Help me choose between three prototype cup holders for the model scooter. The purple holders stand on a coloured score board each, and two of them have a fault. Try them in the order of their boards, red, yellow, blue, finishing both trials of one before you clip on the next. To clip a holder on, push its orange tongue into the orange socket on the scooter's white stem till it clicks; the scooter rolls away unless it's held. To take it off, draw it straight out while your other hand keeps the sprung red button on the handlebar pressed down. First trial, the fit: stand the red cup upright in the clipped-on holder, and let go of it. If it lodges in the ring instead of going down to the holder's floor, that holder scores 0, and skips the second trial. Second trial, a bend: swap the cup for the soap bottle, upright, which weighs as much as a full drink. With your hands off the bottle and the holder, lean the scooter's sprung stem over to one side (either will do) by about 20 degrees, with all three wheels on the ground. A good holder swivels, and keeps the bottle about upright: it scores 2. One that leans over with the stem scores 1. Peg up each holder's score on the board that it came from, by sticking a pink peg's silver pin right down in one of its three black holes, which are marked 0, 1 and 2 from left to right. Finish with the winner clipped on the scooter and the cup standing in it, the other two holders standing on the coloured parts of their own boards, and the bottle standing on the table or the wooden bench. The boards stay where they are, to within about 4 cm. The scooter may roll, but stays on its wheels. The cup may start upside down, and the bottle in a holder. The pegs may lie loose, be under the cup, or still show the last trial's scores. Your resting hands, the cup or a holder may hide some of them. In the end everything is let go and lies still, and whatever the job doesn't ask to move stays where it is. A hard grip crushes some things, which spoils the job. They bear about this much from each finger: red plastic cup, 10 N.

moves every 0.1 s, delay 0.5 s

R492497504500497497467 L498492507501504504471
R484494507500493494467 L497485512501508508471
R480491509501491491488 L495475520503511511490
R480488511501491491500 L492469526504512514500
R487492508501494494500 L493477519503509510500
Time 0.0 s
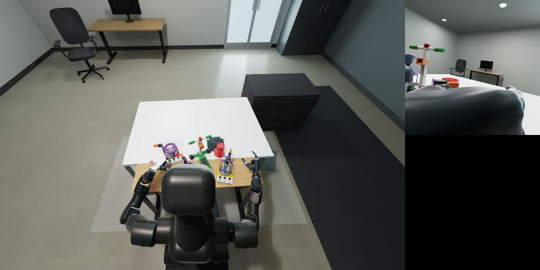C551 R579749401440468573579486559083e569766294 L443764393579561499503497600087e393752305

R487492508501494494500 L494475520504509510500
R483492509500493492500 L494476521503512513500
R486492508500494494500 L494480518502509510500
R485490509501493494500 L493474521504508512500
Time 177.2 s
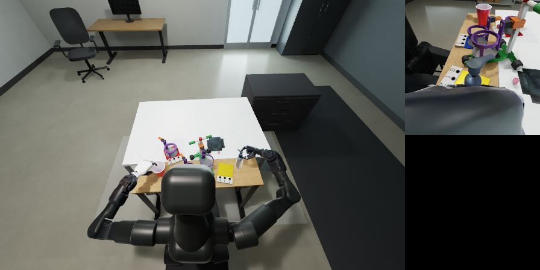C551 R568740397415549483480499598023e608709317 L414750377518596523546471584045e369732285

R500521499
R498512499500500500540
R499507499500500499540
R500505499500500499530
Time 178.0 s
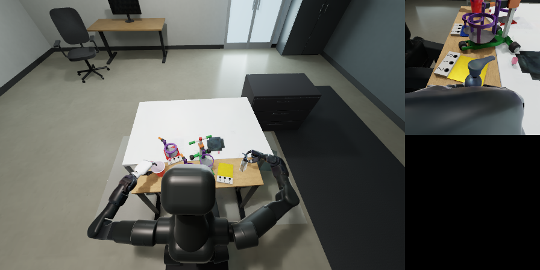C551 R578752397413549490488499599052e608714315 L414750377518596523546471584045e369732285

R500502499
R511494503
R522486507
R525478507
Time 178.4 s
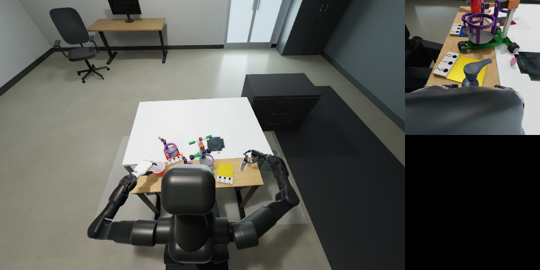C551 R578752397413549491488498599057e608714315 L414750377518596523546471584045e369732285

R520470507
R511478504
R506488503
R501496500
hold
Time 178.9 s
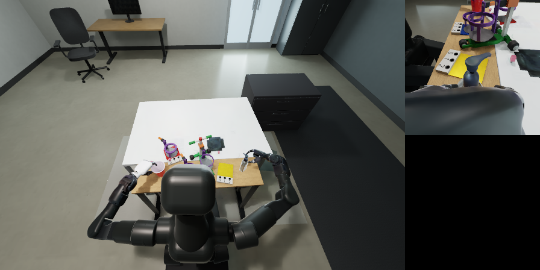C551 R584749398414549490489500599057e608712316 L414750377518596523546471584045e369732285

hold
hold
R499502512500501497484
R497505526500503493484
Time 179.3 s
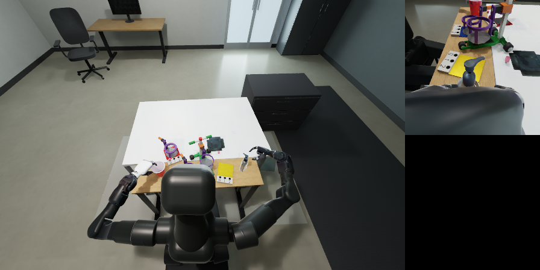C551 R587744399414550491489499599057e608709318 L414750377518596523546471584045e369732285

R487507534501503491494
R476507537502502492500
R475506535502502493500
R470508530501502494500
R465509526501502495500
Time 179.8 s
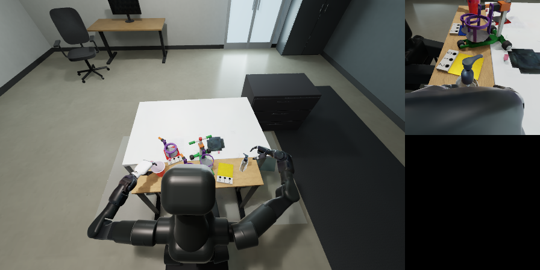C551 R589745402416554492491501600047e606708321 L414750377518596523546471584045e369732285

R463510523501501495500
R461513519501500495500
R460513517501500496500
R460514515500500496500
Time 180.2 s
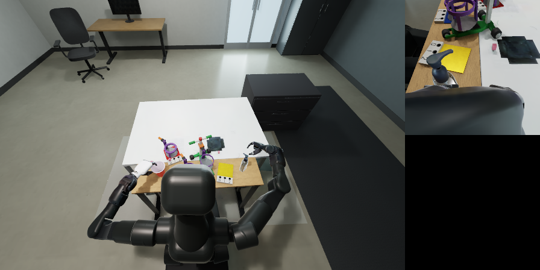C551 R582749415423563496496501600047e598708331 L414750377518596523546471584045e369732285

R460515511500500497500
R458515509501500497500
R460517507501499497500
R460518506500499497500
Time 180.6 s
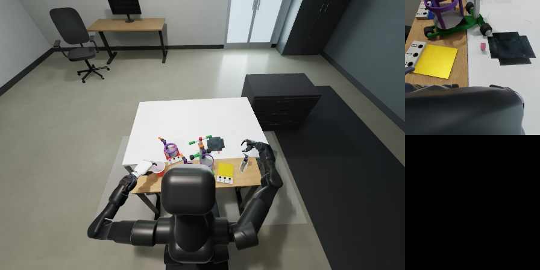C551 R570755423428569499499501600047e589710337 L414750377518596523546471584045e369732285

R460518505500500497500
R462516504
R472510503500499499500
R478510503500500498500
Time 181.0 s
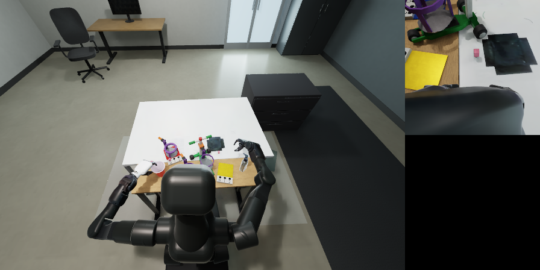C551 R558759427430572500500500600047e583713341 L414750377518596523546471584045e369732285

R481508504e484510503
R482508503e485510503
R481508500500500500500
R486508500
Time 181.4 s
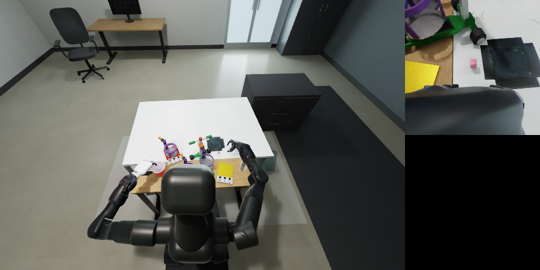C551 R546765428433574500501501600047e575716344 L414750377518596523546471584045e369732285

R489506501
R490506501
R491505501500501499500
R492505501
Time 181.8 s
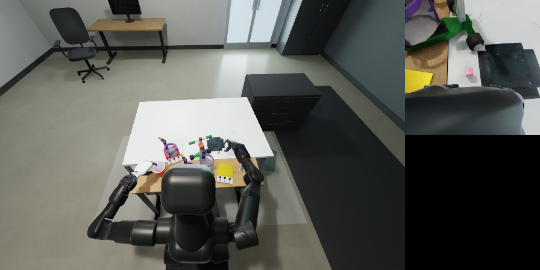C551 R540767430434575501501500600047e571718346 L414750377518596523546471584045e369732285

R493504502
R496504502
R498503501
hold
